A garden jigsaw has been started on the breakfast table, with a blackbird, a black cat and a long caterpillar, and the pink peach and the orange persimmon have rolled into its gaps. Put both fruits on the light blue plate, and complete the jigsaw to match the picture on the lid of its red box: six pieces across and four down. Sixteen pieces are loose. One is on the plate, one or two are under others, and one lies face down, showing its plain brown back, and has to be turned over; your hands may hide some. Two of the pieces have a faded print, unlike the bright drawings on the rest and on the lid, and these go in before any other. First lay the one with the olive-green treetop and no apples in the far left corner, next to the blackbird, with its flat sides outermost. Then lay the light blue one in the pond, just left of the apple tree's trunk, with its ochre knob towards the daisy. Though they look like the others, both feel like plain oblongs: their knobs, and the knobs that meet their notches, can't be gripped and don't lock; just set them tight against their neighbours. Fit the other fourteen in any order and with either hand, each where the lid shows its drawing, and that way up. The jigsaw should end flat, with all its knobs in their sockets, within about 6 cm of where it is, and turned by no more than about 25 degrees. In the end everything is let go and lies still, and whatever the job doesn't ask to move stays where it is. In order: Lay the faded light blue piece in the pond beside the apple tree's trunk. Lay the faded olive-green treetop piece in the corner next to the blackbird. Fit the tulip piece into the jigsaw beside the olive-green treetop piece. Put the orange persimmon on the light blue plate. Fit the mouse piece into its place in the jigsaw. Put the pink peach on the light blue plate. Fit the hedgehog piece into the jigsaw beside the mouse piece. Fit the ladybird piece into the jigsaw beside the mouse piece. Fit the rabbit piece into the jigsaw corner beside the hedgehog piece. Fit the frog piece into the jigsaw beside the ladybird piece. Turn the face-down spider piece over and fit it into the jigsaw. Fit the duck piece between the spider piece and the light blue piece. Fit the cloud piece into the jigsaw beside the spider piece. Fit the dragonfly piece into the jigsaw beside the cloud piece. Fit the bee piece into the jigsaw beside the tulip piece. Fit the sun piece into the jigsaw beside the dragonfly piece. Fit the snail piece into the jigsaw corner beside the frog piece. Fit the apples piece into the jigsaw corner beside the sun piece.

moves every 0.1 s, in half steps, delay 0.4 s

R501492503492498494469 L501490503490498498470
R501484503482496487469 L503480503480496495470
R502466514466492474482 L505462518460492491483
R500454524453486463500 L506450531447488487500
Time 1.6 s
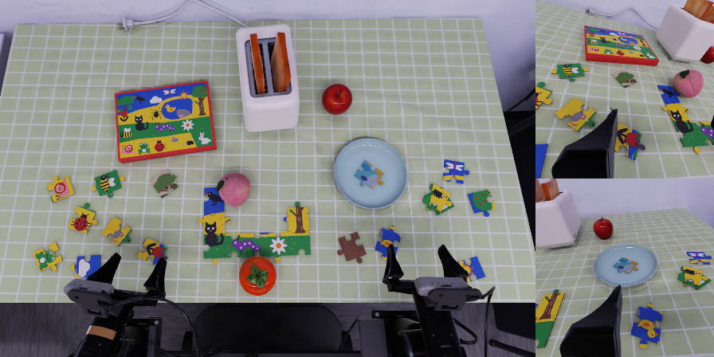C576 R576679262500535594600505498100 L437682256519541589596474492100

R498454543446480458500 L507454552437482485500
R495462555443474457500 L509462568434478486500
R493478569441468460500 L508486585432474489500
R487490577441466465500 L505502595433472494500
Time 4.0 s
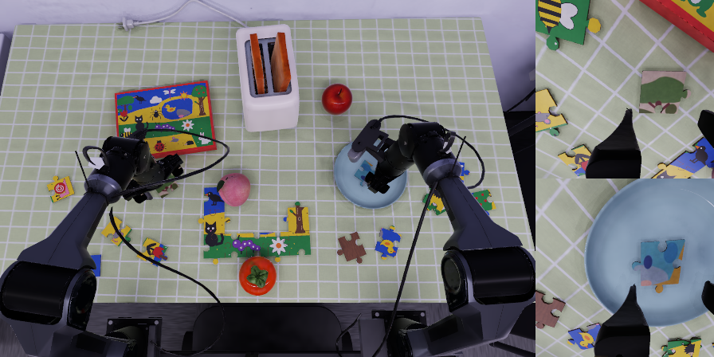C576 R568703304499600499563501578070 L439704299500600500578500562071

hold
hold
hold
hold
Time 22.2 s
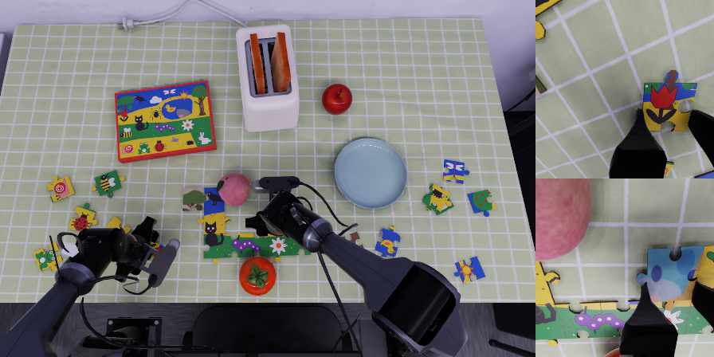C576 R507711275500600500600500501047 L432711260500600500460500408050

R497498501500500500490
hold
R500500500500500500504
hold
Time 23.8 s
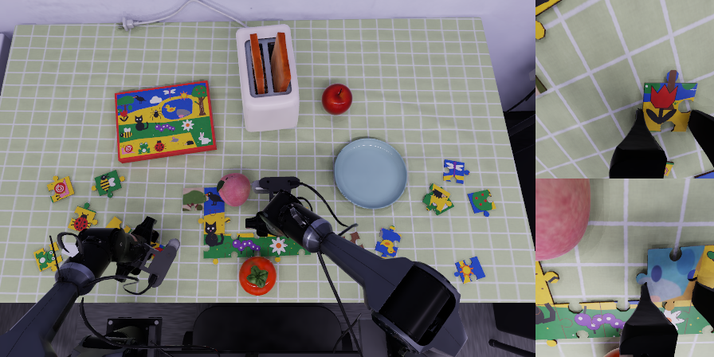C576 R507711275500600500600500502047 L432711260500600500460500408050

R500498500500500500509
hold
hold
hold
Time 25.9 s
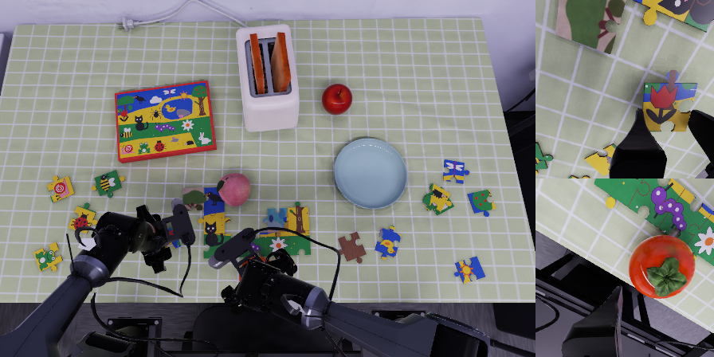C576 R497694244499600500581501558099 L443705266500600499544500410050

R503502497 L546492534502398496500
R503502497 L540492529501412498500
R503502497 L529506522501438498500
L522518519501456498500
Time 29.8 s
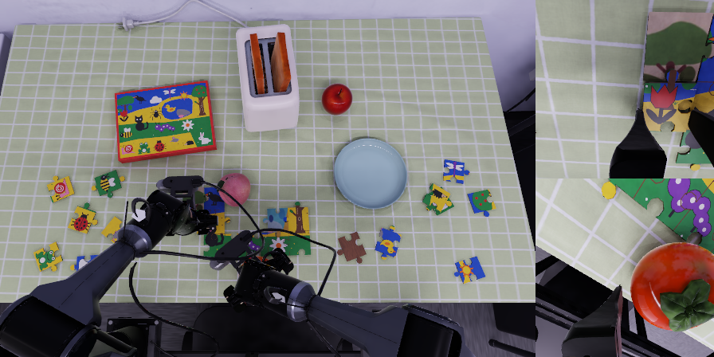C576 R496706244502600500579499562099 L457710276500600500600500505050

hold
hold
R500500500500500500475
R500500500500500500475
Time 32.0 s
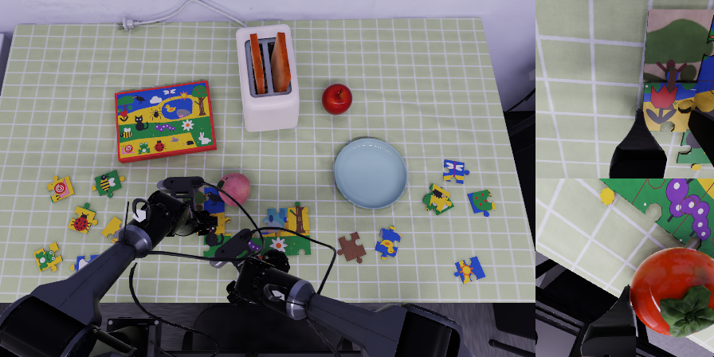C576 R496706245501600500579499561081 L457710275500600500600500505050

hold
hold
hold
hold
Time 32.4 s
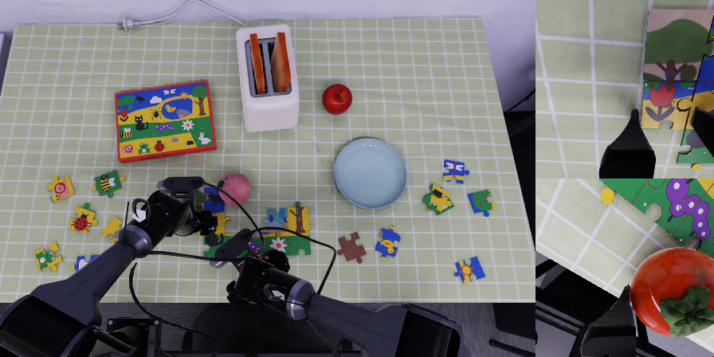C576 R496706245501600500579499561081 L457710275500600500600500505059

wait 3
R505482504 L494482499501498498511
R509466509500504500490 L489466500501494498511
R532446532500514500490 L460462495499478497506
R549428551500524500490 L435468493495464496500
R581442578500540500490 L398482489494442495500
R601464596500550500490 L373494480490426493500
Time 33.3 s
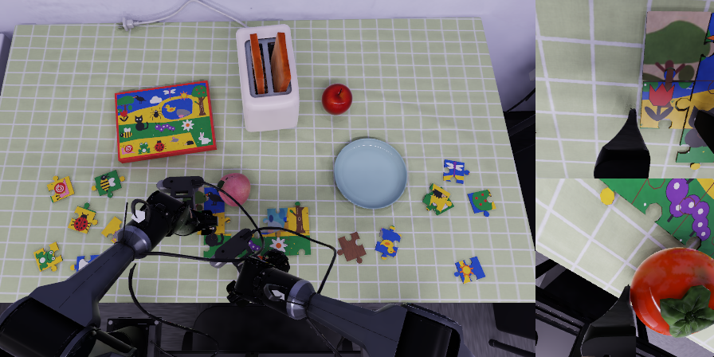C576 R496706246501600500579500561081 L457709275500600501600500505066

R615484605500558500490 L359500476488414492500
R621492605499560497490 L358500475488408492500
R619492606500562500490 L376500477489416495500
R617492606500562500490 L397500480489428495500
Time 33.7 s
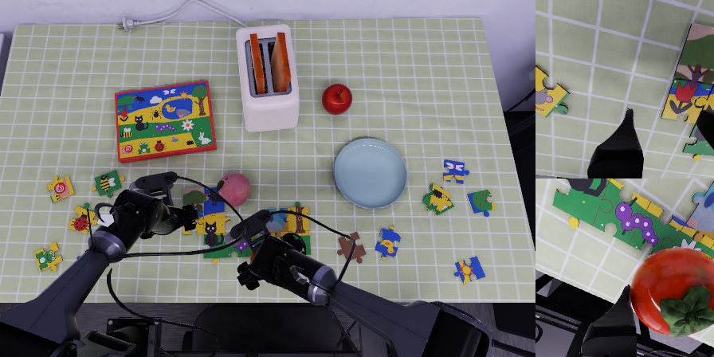C576 R504698256500600500588500548081 L445704275502600500597498526069

R617492606500562500490 L430506484491448496500
R614492607500560500490 L454510490493464497500
R612494610500558500490 L475514497496478498500
R613494608498556499490 L486516502499486497500
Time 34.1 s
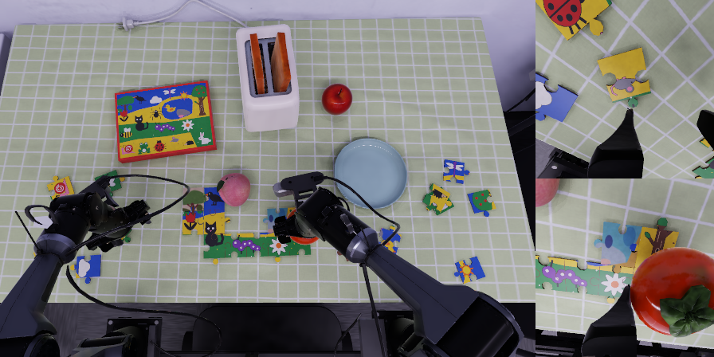C576 R524698275501600500599499516081 L422704272505600497574498567069

R616494607498552499490 L493512506501492498500
R616494607498550499490 L497508503501494498500
R599494591500540500490 L498506504
R582494577502534501490 L499506502
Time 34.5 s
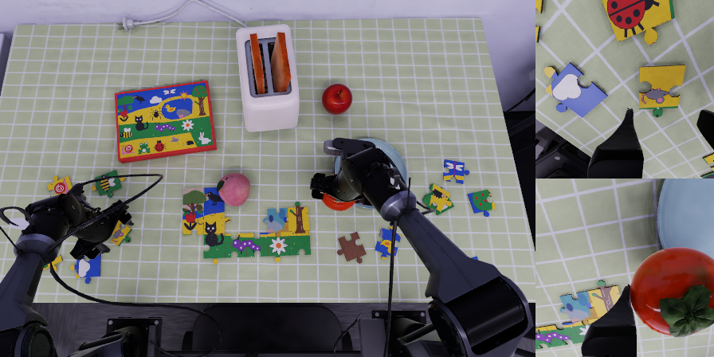C576 R544697294500600501598500482081 L415705269507600494561500579069

R555502549499522502490 L497506501
R536508532497516501490 L497506501
R518512515496508500490 L500504500
R508510506494506499490
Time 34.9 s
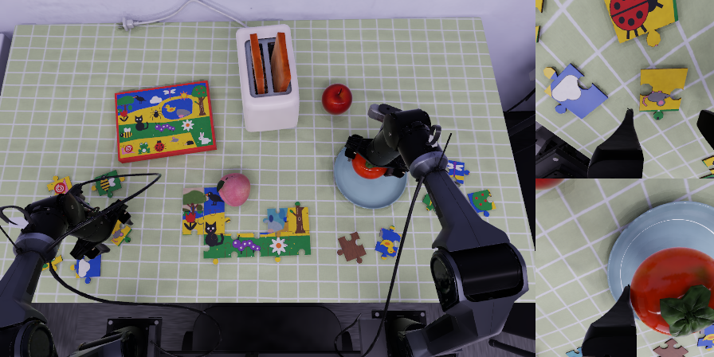C576 R562698312501600502590500457081 L414706270508600494560500580069

hold
R500496500
R501492498
R501492498
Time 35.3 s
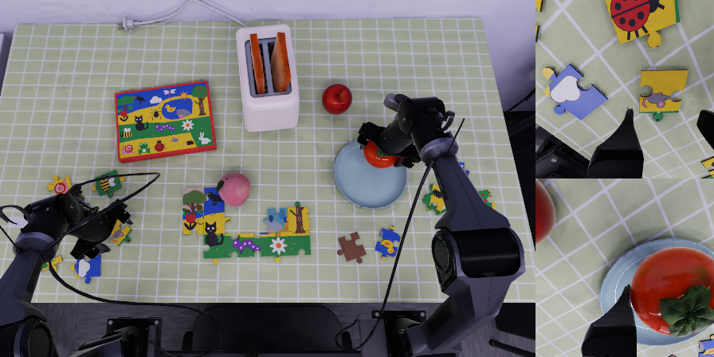C576 R569700318500600501587500451081 L414706270508600495559500581069

R501492498
R501492498
R500494500
R500496500
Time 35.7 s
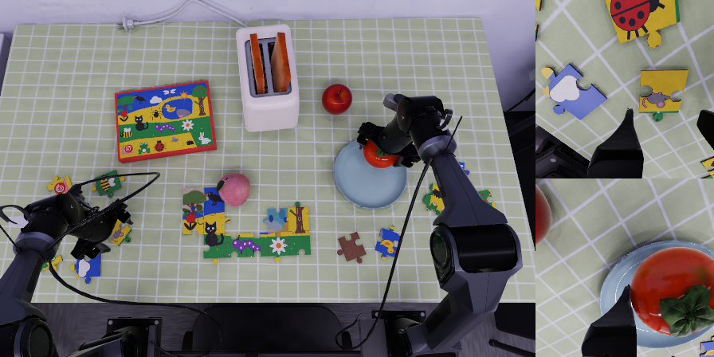C576 R569701318501600500587499450081 L414706270508600494559500581069

hold
hold
hold
R500510500 L498512499500498500500
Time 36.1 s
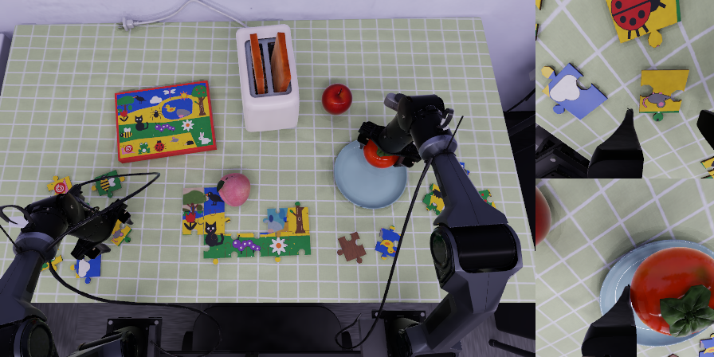C576 R569700318501600499586499449081 L414706270508599494559500581069

R500520500 L498522499
R500528500 L498528499500496500500
R499534497 L499526502
R500530500 L499520502
R500526500 L501514503
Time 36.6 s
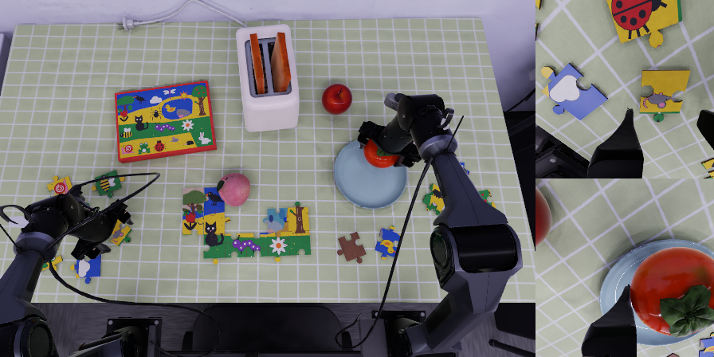C576 R569700318501600499586499449081 L414707270508599494558500581069

R499520502 L501508503
R499516502
R499512502
R500510500
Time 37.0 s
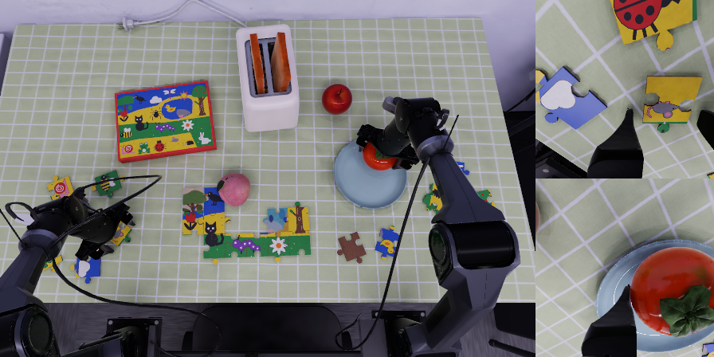C576 R569704318501600498586498449081 L414711269508599494557500582069

R498510499
R498510499
R500508500
R500506500
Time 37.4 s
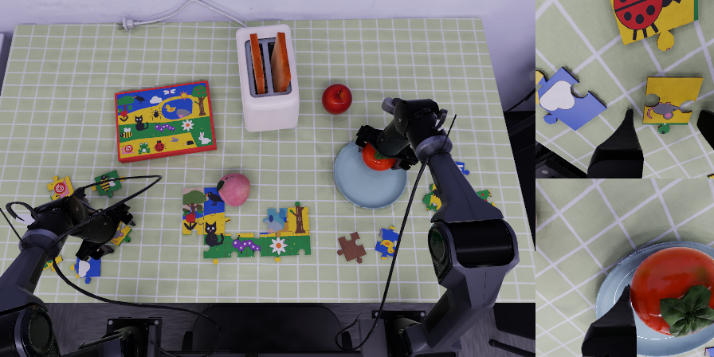C576 R569705318501600498586498449081 L414711269508599494557500582069

R500506500
R500506500
R500504500
R500506500
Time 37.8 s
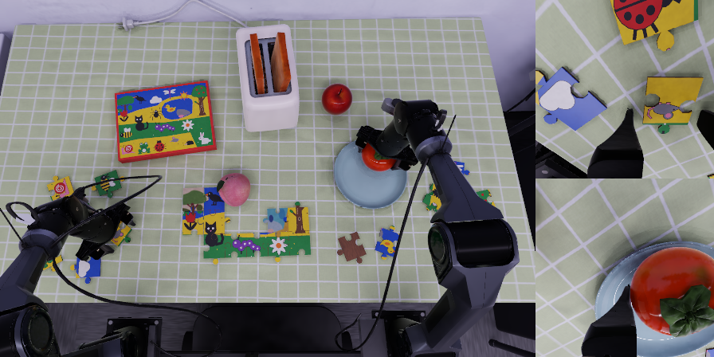C576 R569706318501600498586499449081 L414711269508599494557500582069

R500506500500498500519 L499502502500500500474
R500504500500498500519 L499502502500500500474
R500504500500500500513 L500502500498500499486
L501500498498500499494
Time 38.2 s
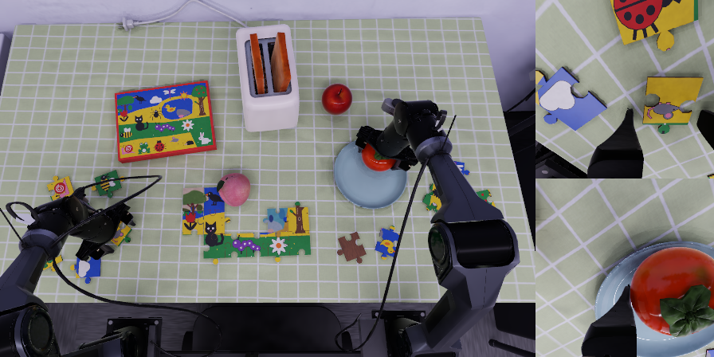C576 R569706318501600498586499449081 L414711269508599494557500582069

R498482499 L501500498498500499494
R498466499 L501500498498500499494
R500436500506498501500 L500500500500500500504
R499408502513498501500
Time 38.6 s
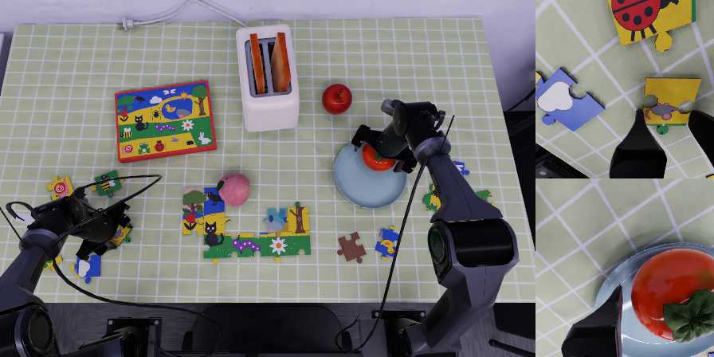C576 R569707318501600499586499449099 L414711270509600495557499582050

R482422487513492501500
R466448474510484502500
R429472444505468502500
R397484422505452502500
R373482422508442501500
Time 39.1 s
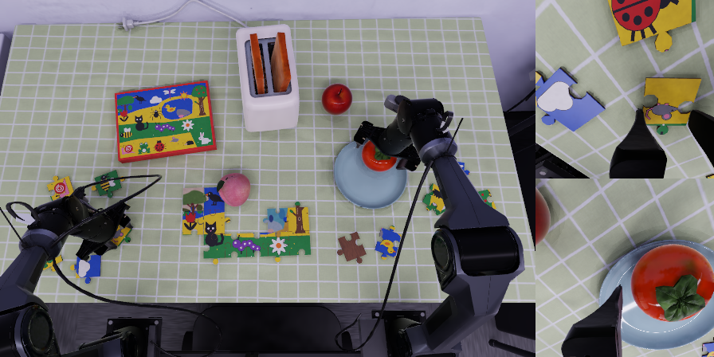C576 R569699318500600503586501449099 L414711270509600495557499582049

R364480427510438502500
R362480437513436501500
R359480443513436501500
R357480453513436501500
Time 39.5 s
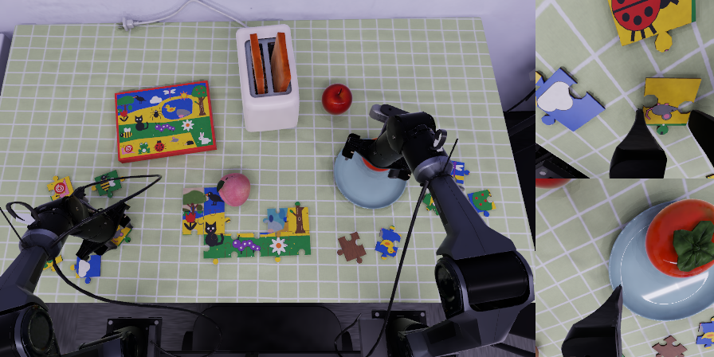C576 R558695308499600504593503464099 L414711270509600495557499582049

R356480459513438501500
R354478473513440499500
R352480483515444500500
R350484491514448498500
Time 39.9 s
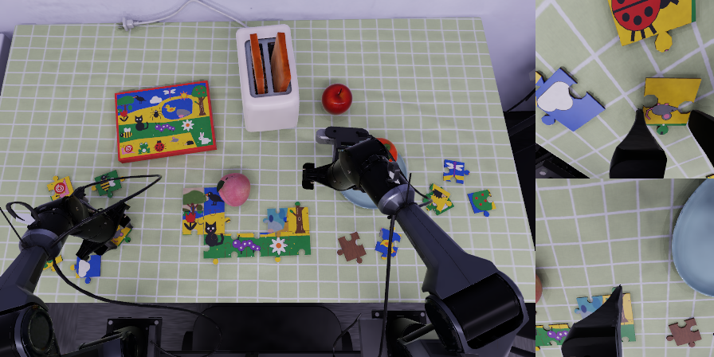C576 R534694297495600507600505499099 L414711270509600495557499582049

R353486495512450497500
R374488502511460496500
R397488504509468495500
R432490504506478496500
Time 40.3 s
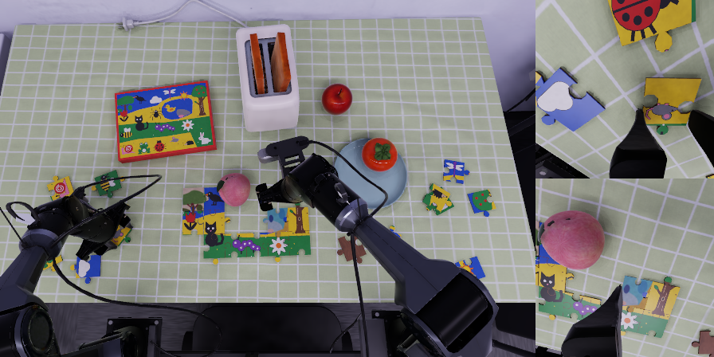C576 R509692292490599512595506531099 L414711270509600495557499582049

R456490504504484495500
R481490503502490496500
R493490501502494496500
R500490500
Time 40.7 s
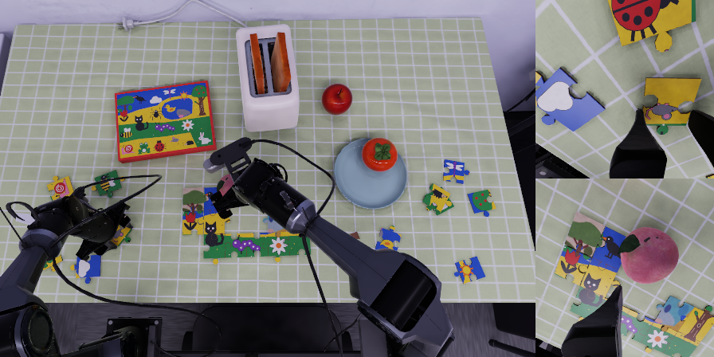C576 R487691291487598515586504551099 L414711270509600495557499582049

R500490500
R502490501
R502492501
R503492499
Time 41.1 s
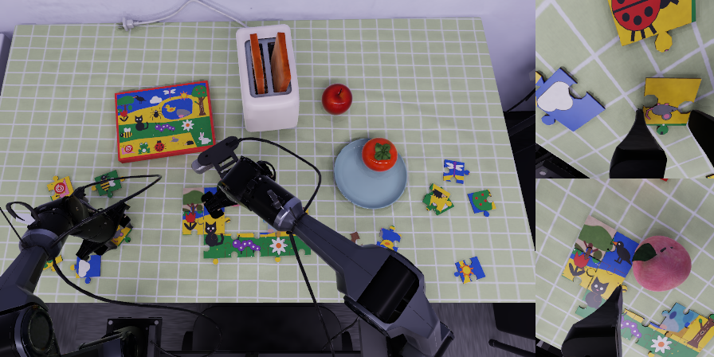C576 R484691292487598515584503554099 L414711270509600495557499582049

R501494498
R500496500
R498496499
hold
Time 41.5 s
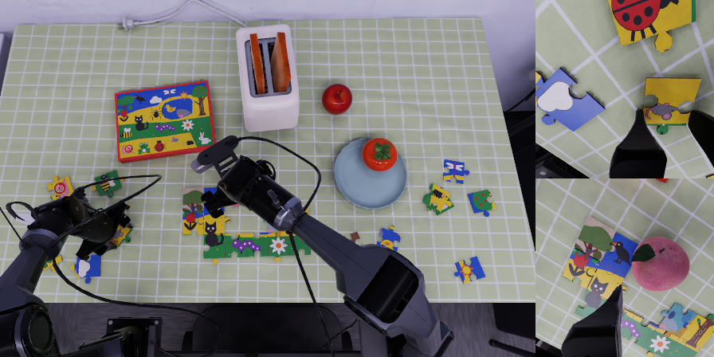C576 R484691292488598515584502554099 L414711270509600495557499582049

hold
hold
hold
R492504512499500497500
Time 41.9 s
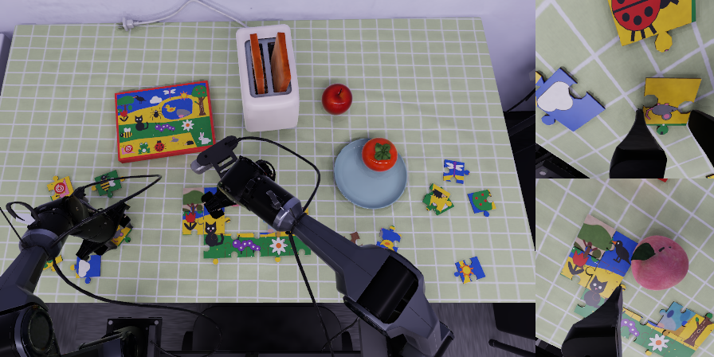C576 R484691292489598515583501555099 L414711270509600495557499582049

R485510524
R483530527495500496500
R484550526494500493500
R493566516494500493500
R500570511495502496500
R503560508
R501550507
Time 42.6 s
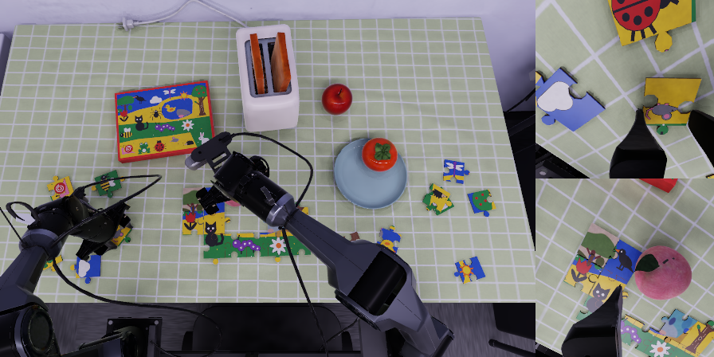C576 R481692295489598515583501556099 L414711270509600495557499582049

R501538507
R503530508
R504522506
R504518506
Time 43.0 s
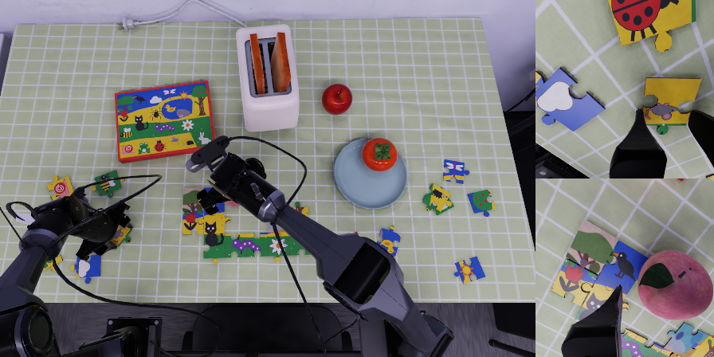C576 R480701295491599513583500556099 L414711270509600495557499582049

R504516506
R504514506
R504514506
R504514506
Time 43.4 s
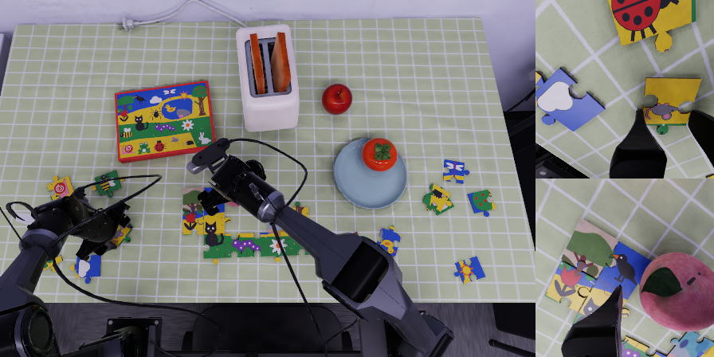C576 R480703295491599513583500556099 L414711270509600495557499582049

R504512506
R503508503
hold
hold
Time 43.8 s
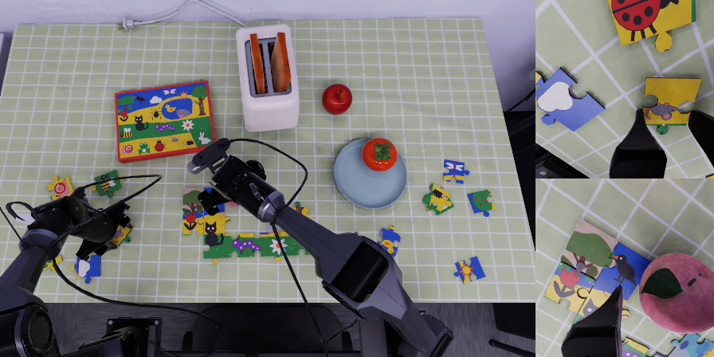C576 R480704296491599513583500556099 L414711270509600495557499582049

hold
R498500499500500500468
R498500499500500500468
R498498499500500500480
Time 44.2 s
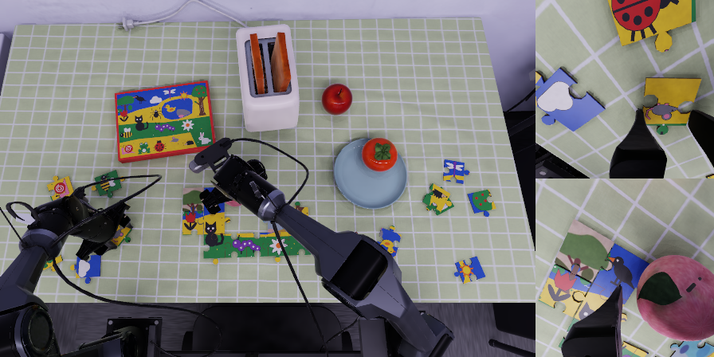C576 R481705296491599513583500556099 L414711270509600495557499582049

R498498499500500500491
R499498497500500500492
R498498499500500500492
R498498499
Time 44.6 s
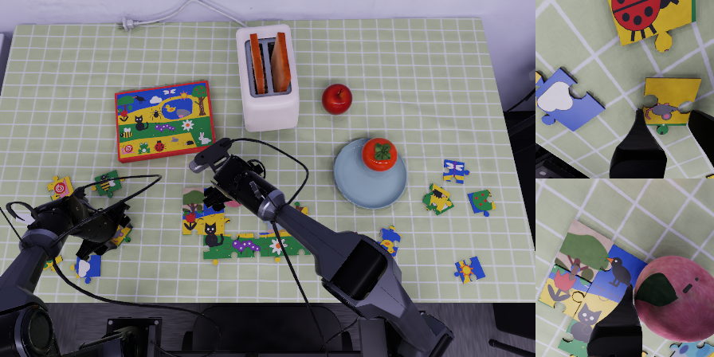C576 R481705296491599513583500556076 L414711270509600495557499582049

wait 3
R507482499500502500490 L504484500500508500500
R513464499500504500490 L510466498500514500500
R547444499498516499490 L531456494504546500500
R578426502498526499490 L551446494512576499500
R625444506499542497490 L560460494513594499500
R657470507497554497490 L560476488513596499500
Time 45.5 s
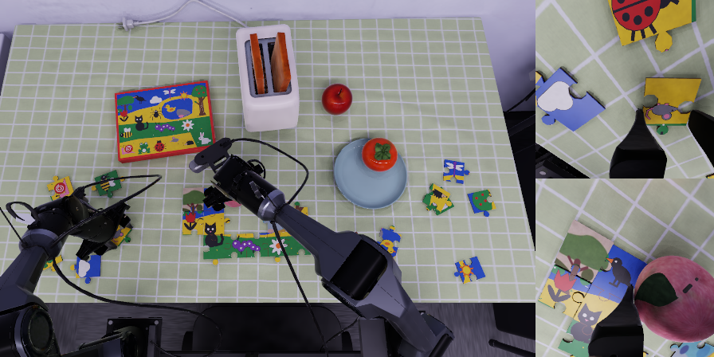C576 R481705296491599513583500555075 L414711270509599494557500582049

R673490506497562497490 L560488483511594500500
R673496510501566498490 L559492485512592499500
R670494511504568500490 L560492490513592499500
R669492511504572500490 L559492491515592500500
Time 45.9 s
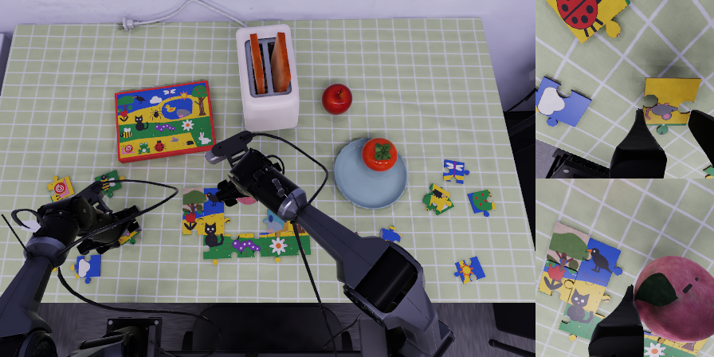C576 R493696296494599513591500542075 L422705269508600496582496556049

R670494509506574501490 L560492494515592500500
R670494509506576501490 L559492491513592499500
R647496505506568501490 L559492491513594501500
R625496504506560501490 L559492491514594502500
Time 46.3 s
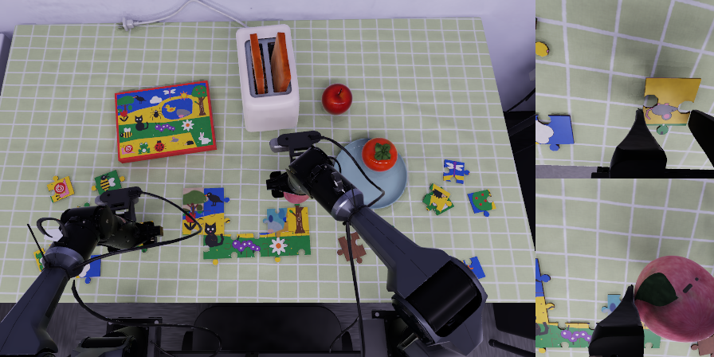C576 R522696297501599512600498505075 L432705266507600495599493509049

R586508504506542501490 L558492493514594502500
R560520503506528501490 L556492492514592502500
R532522501504514500490 L556492492513592501500
R520518500504508500490 L558492493513592501500
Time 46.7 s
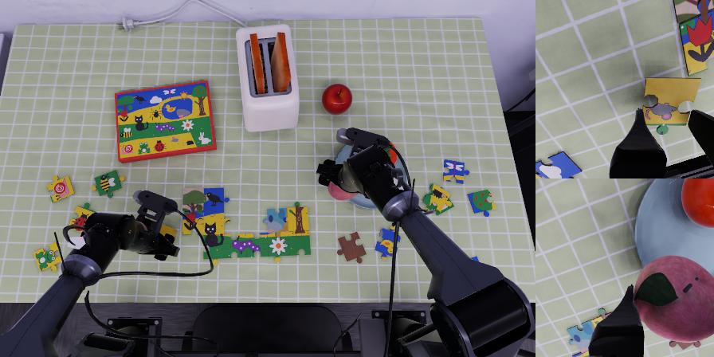C576 R548695299507599512593498465075 L442705264506600497591493460049

R511510500 L558492493512592503500
R509506500 L561492497512592503500
R507504499 L562492499512590503500
R507502499 L564490500513588501500
